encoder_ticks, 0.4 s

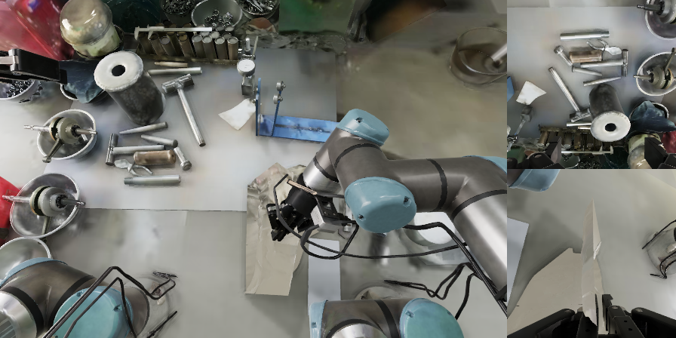R joints 94 -110 134 -88 -64 -7, 179 -41 142, -43 41 -80, 2 89 45, 9. L joints 72 -127 111 -103 -81 -15, 374 366 429, 51 0 -86, 0 100 0, 88. Camera 79 -5 756, 39 4 -92, 3 -100 -3
3119,800,3571,1050,1323,1966,9,2871,602,3310,875,1124,1875,88

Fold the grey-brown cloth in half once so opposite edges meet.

2894,813,3716,1005,1289,1700,0,2871,602,3310,875,1124,1875,88
